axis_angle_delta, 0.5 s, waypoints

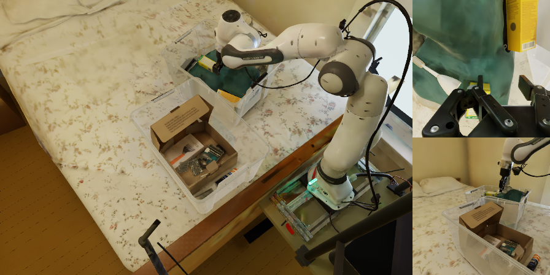R 653 135 224, 18 -5 -98, -39 91 -12, 59. Camera -135 754 1262, 42 -29 -86, -56 -83 0

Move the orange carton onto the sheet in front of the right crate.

position: -8.9 -2.0 -5.5; rotation: 0.24 0.83 0.50 14.0; gripper: 5.8
